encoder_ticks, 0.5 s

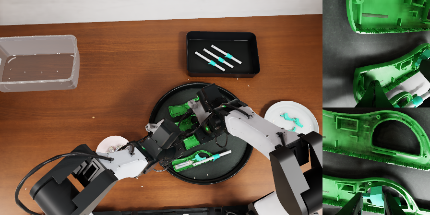R joints 23 97 50 -36 -8 -3, 264 -114 32, 7 17 -98, 44 -89 -13, 23. L joints -47 100 36 10 11 -74, 225 -46 19, 24 -56 -79, 32 -73 61, 0. Camera 21 28 897, 37 -1 -93, -4 -100 0
2310,3149,2621,1634,1962,2016,23,1508,3189,2460,2162,2170,1203,0

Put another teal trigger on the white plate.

2306,3172,2644,1632,1960,2004,24,1509,3194,2460,2156,2166,1206,0
